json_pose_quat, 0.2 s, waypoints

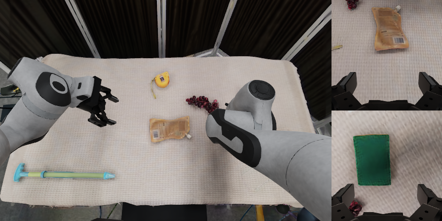R 502 -248 102, 2 0 -100, -88 47 -1, 85. L 491 198 195, 3 -58 -82, -100 -8 2, 85. Camera 232 -10 867, 39 2 -92, 8 -100 1
{"right": {"position": [0.502, -0.248, 0.102], "rotation": [0.008, -0.515, 0.857, -0.004], "gripper": 0.085}, "left": {"position": [0.491, 0.198, 0.195], "rotation": [0.214, 0.702, -0.644, 0.214], "gripper": 0.085}}

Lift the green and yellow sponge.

{"right": {"position": [0.502, -0.273, 0.104], "rotation": [-0.001, -0.526, 0.851, -0.001]}, "left": {"position": [0.506, 0.185, 0.197], "rotation": [0.239, 0.685, -0.639, 0.255]}}
